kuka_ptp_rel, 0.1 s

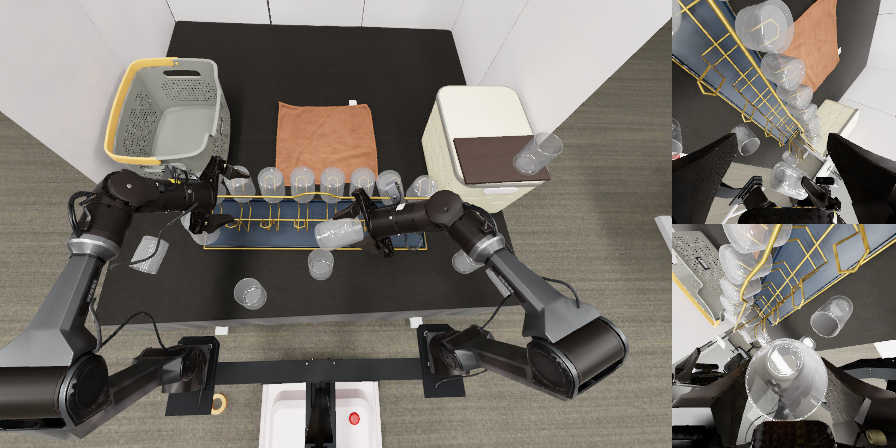R joints 23 79 -55 50 52 38, 251 -64 245, 15 73 -67, -61 -46 -64, 66. L joints 0 79 -64 -39 59 -38, 321 176 275, 38 -54 -75, 64 -42 64, 97. Camera 0 0 850, 40 -6 -92, -5 -100 4

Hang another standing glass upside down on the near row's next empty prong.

R: PTP_REL {A1 -1.96, A2 1.24, A3 -0.15, A4 4.79, A5 0.98, A6 -2.67}
R: GRIP(55.5)
L: PTP_REL {A1 0.52, A2 0.82, A3 0.50, A4 -4.54, A5 0.83, A6 1.99}
L: GRIP(98.1)
